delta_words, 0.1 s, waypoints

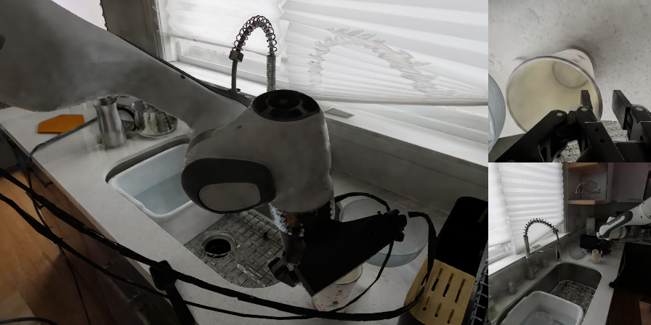R 108 457 360, 20 97 12, -87 23 -43, 24. Camera 549, -1 52 85, 100 2 0

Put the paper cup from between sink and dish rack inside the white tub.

R right 8 down 2 near 1 cw 1 tipright 2 close 15
